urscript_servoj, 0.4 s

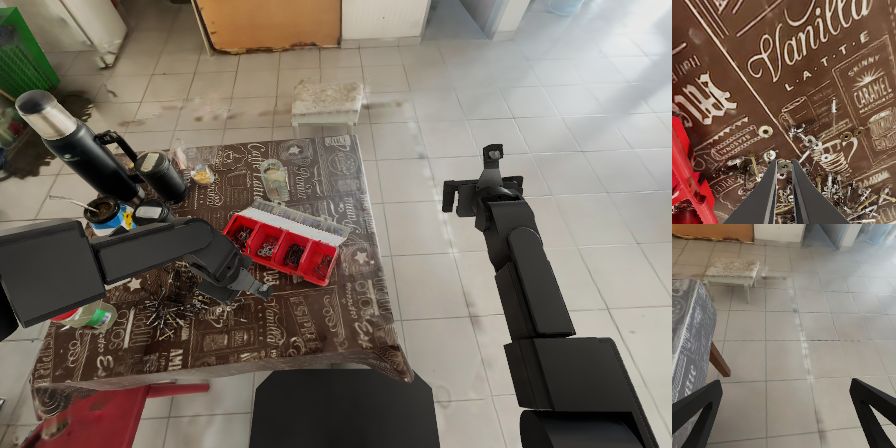R joints -7 8 1 -85 -1 -1 35, 612 -267 188, 83 -8 -55, -2 -99 13, 99. L joints 39 -38 -81 75 1 -56 -31, 427 248 52, -5 3 -100, -91 41 5, 11. Torso joints 0. Base. Camera 219 25 704, 50 0 -87, 0 -100 0
servoj([-0.1152, 0.1474, 0.0176, -1.4818, -0.0191, -0.0170, 0.6150]) # right
rq_move(3) # right
servoj([0.6731, -0.6646, -1.4146, 1.3121, 0.0259, -0.9747, -0.5468]) # left
rq_move(226) # left
set_torso([0.000])
set_base([0.000, 0.000, 0.0000])

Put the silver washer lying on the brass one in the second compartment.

servoj([0.8002, -0.5735, -1.3689, 1.2143, 0.0789, -1.0643, -0.5488]) # left
rq_move(235) # left
